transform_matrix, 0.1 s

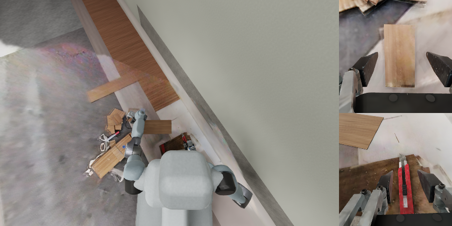R 291 -115 85, 68 23 -70, 32 -95 1, 41. L 521 450 31, 17 48 -86, 95 -31 1, 76. Camera 67 48 1481, 34 0 -94, 1 -100 0
right matrix: 0.658 0.322 0.681 0.291 0.229 -0.947 0.227 -0.115 0.718 0.006 -0.696 0.085; gripper: 0.041
left matrix: 0.263 0.950 0.165 0.521 0.822 -0.311 0.477 0.450 0.505 0.010 -0.863 0.031; gripper: 0.076

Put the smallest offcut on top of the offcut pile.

right matrix: 0.658 0.322 0.681 0.291 0.227 -0.947 0.228 -0.115 0.718 0.005 -0.696 0.085
left matrix: 0.265 0.951 0.160 0.519 0.822 -0.309 0.478 0.451 0.504 0.005 -0.864 0.014; gripper: 0.077
